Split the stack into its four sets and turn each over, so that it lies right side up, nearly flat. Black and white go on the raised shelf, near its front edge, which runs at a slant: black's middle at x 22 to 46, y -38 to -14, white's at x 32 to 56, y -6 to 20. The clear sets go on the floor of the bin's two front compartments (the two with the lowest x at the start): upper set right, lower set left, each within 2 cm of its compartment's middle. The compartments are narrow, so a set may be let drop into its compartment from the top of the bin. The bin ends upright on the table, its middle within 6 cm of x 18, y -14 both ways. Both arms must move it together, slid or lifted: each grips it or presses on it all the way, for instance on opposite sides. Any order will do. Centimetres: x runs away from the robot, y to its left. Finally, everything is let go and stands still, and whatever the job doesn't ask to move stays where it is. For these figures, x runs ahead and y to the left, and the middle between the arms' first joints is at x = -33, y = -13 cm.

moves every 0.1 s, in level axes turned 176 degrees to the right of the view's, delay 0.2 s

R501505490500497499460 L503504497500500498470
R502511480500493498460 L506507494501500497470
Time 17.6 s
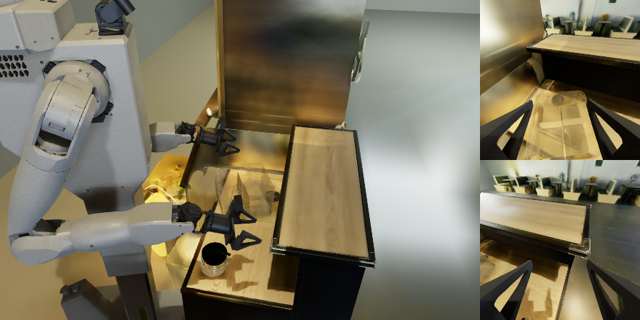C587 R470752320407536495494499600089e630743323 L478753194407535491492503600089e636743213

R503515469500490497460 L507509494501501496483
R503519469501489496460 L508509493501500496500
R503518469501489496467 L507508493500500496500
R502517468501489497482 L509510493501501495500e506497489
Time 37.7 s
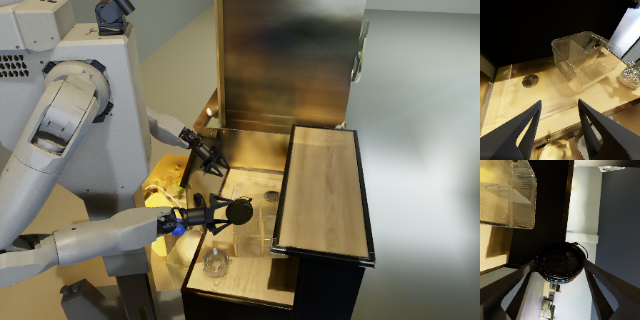C587 R488756289403513478490401487080e638734348 L491788195428551548556501583060e629720144

R484478496519501505500
R485481496519501504500
R485481495519501503500
R485482495519501503500
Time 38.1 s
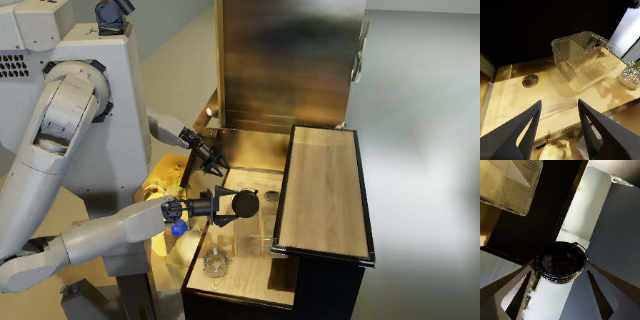C587 R483749288402514484494409459080e631737351 L491788195428551548556501583060e629720144

R485482494519501503500
R485483494519501502500
R485483494520501502500e465507516
R485482494520501502500e458506522
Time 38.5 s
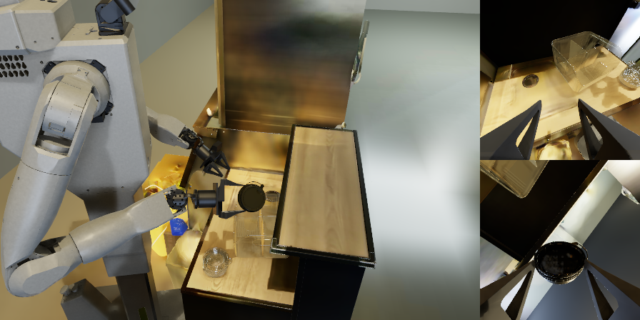C587 R478744287402515490495424435080e623740352 L491788195428551548556501583060e629720144

R483481495520500502500
R480482498520501502500
R481485493520501501500e432497535
R476490490521501501500e409490545
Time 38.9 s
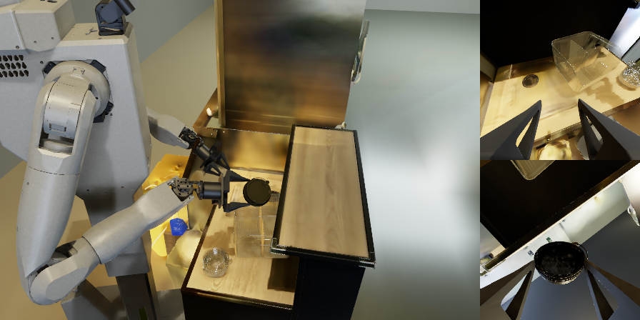C587 R473740285401517497493445417080e609742358 L491788195428551548556501583060e629720144

R466492497524504501500e396484542
R456498497527506501500e388483530
R448502495529508501500e382481519
R452503495527507501500e392480515
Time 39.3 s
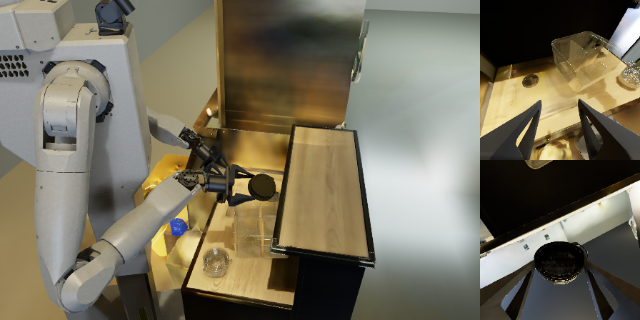C587 R468738281402518501492460409080e591741365 L491788195428551548556501583060e629720144

R448508497527508501500e398480507
R446510499526508502500e405480501
R447512499524508502500e412480498
R450511500521507502500e421480496
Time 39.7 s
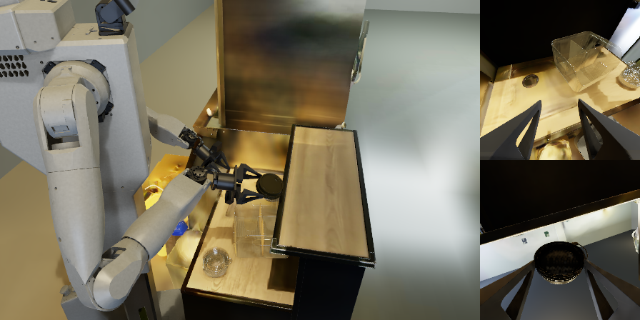C587 R461741279402518507489474404080e573739368 L491788195428551548556501583060e629720144

R455509500518506502500e430480496
R463505501514505502500e440480498
R470503502511504502500e450481499
R477501502507503501500e460482501
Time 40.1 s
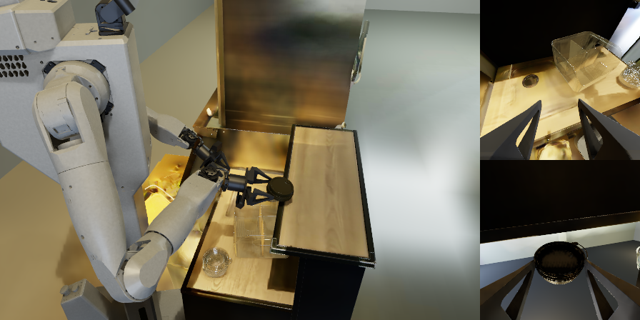C587 R452745277402517514484489402080e556736368 L491788195428551548556501583060e629720144

R482499501504502501500e469485501
R487498501502501502500
R490500500502501501500
R493504499e481489501
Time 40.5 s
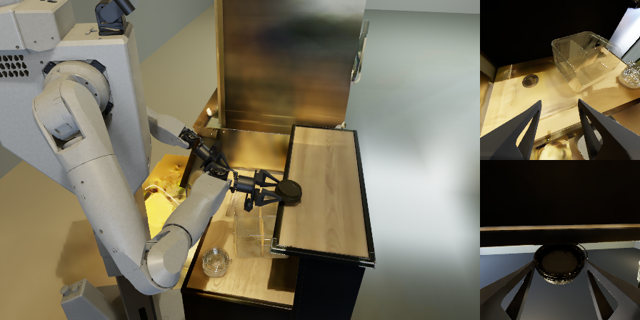C587 R445747277403515519481499402080e543730368 L491788195428551548556501583060e629720144

R496504498e479486503
R495497498
R491489503
R496495503501501501494
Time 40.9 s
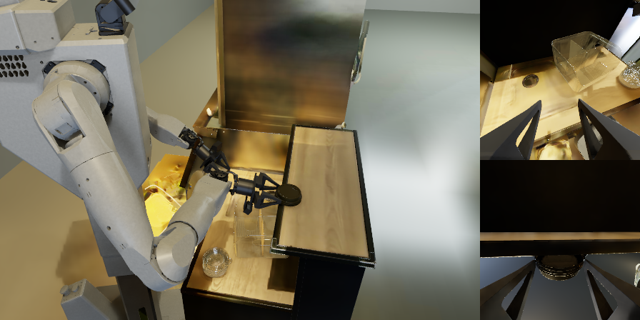C587 R445752276403517518481501402078e538728368 L491788195428551548556501583060e629720144

R499499500501500501495
R500500499500500500495
hold
hold
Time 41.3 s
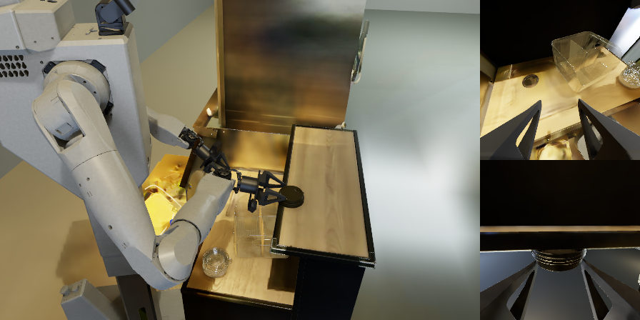C587 R443749277403514520480500402071e536726368 L491788195428551548556501583060e629720144

hold
hold
R500500500500500500520
R500500500500500500520
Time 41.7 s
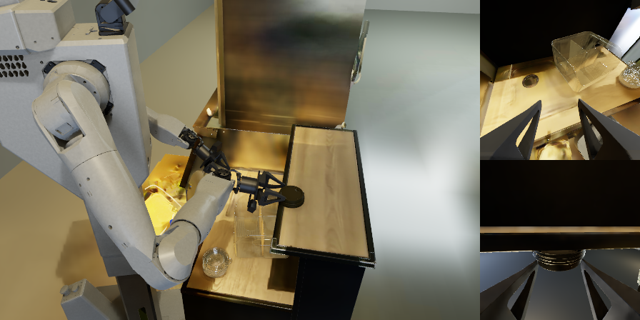C587 R443749277403514520480501402070e536726368 L491788195428551548556501583060e629720144

R500500500500500500512
hold
hold
hold
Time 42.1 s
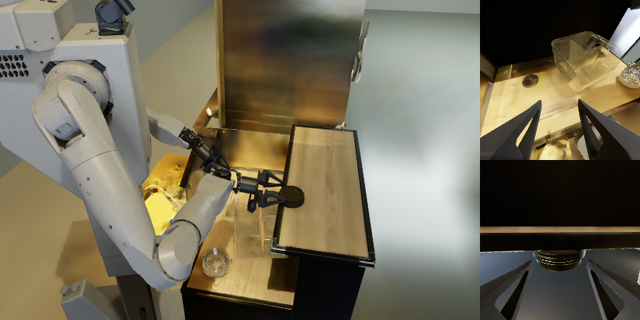C587 R443749277403514520480501402089e537726368 L491788195428551548556501583060e629720144

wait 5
R512498498496499500500
R523495496492499501500
R533493494488498501500
R539497495487498500500e511498512
R539497496487498500500e510497513
R535496499484498501500
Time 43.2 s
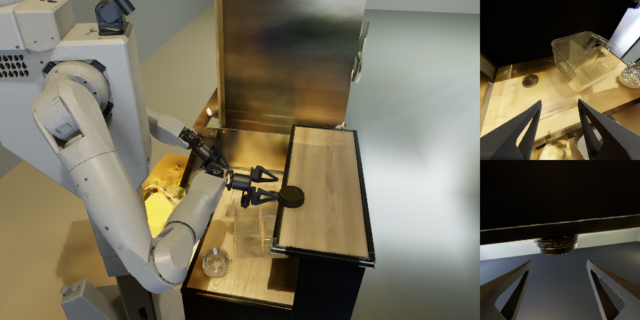C587 R451746276403516517481488402089e540727370 L491788195428551548556501583060e629720144

R532495502481498502500
R530502506480498503500
R528509509481497502500
R524511512481497501500
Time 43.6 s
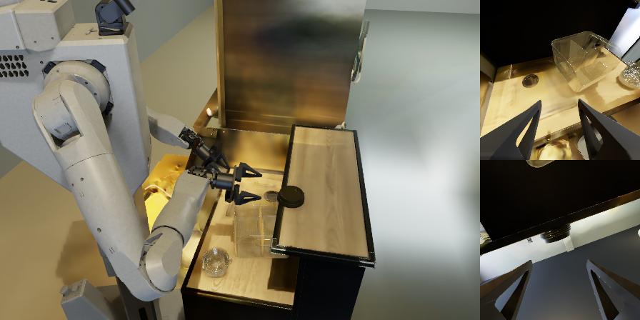C587 R464744275402516510485464408089e546726376 L491788195428551548556501583060e629720144

R520510514481497501500
R519510514481497501500
R518510514481497501500e536497518
R519510514481497500500e545501515
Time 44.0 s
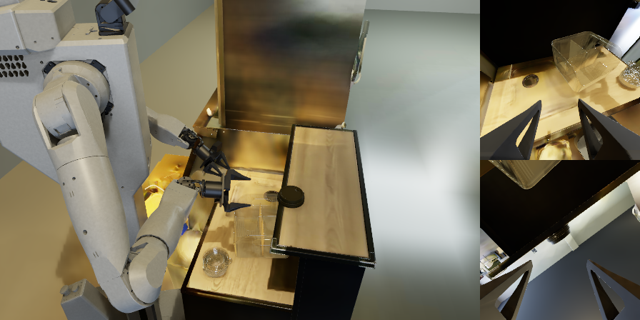C587 R473747278401515500490439421089e555725383 L491788195428551548556501583060e629720144

R523512514478497500500e563506511
R527515515476496499500e574507509
R529516517473496498500e582505507
R531518520470496498500e584501507
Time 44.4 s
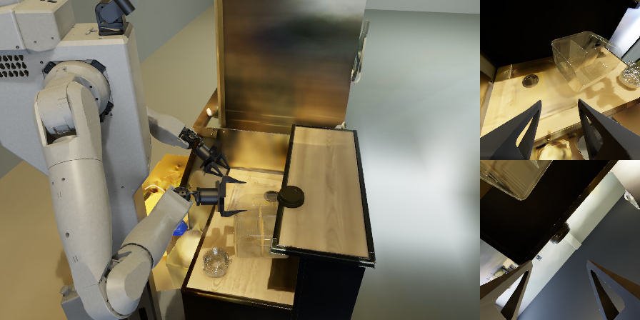C587 R477748281401513493495424435089e566725388 L491788195428551548556501583060e629720144

R533518522467496498500e585497507
R537523524464496496500e589496503
R539526525461497496500e593496498
R540531525459498495500e597497491
